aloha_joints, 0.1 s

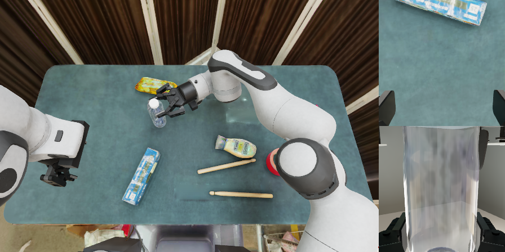R joints -21 74 49 -75 33 95 12, 560 106 153, -54 84 0, -84 -54 -1, 51. L joints 0 -41 1 -154 1 112 46, 323 258 305, -2 0 -100, -100 0 2, 85. Camera 220 -35 847, 37 2 -93, 7 -100 1
[0.001, -0.719, 0.019, -2.687, 0.013, 1.951, 0.796, 1.00, -0.368, 1.297, 0.852, -1.303, 0.582, 1.661, 0.207, 0.61]

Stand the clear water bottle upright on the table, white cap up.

[0.001, -0.719, 0.019, -2.687, 0.013, 1.951, 0.796, 1.00, -0.351, 1.302, 0.844, -1.305, 0.573, 1.666, 0.214, 0.14]
